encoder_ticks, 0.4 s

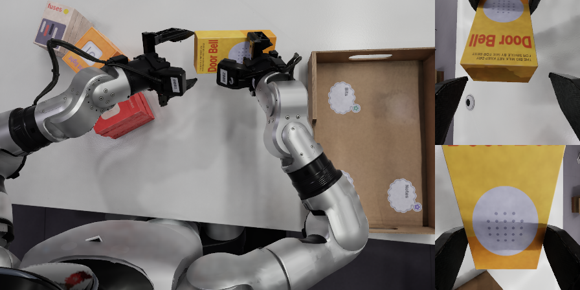R joints -23 -56 23 -17 -13 29 52, 347 -169 107, 62 31 -72, 78 -13 61, 61. L joints -61 30 -62 -7 -10 39 -29, 336 -71 128, 43 -65 -63, -79 8 -61, 77. Camera 147 -198 740, 7 13 -99, 1 -99 -13
1789,1413,2309,1860,1901,2375,2640,61,1353,2384,1339,1969,1930,2487,1720,77

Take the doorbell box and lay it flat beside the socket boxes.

1780,1419,2305,1845,1906,2341,2643,44,1341,2375,1338,1982,1939,2478,1727,77
